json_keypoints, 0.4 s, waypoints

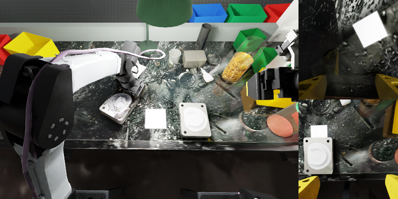R 272 -288 260, 44 0 -90, 0 -100 0, 75. L 430 91 25, 23 -8 -97, -46 -89 -4, 57. Camera 70 8 559, 50 1 -87, 1 -100 -1
{"right": {"points": [219.9, -287.7, 367.9, 272.0, -240.3, 259.8, 272.2, -334.9, 259.9]}, "left": {"points": [401.8, 101.0, 141.6, 412.2, 57.5, 23.9, 447.5, 125.4, 26.8]}}

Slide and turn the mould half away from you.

{"right": {"points": [219.9, -287.7, 367.9, 272.1, -239.4, 259.9, 272.2, -335.8, 259.9]}, "left": {"points": [357.3, 117.4, 144.0, 360.6, 78.1, 24.4, 403.1, 141.4, 29.2]}}
